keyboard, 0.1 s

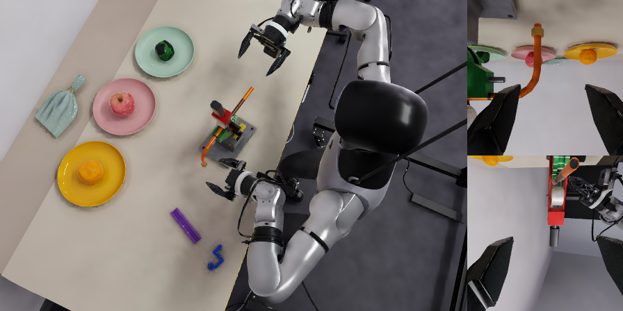R 54 756 477, -56 22 -80, 82 2 -57, 80. L -44 836 215, -74 52 43, -49 2 -87, 61. Camera 972, 0 96 30, 100 0 0

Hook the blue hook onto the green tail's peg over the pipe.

L> a3 r1 s8 i1 q4 l2
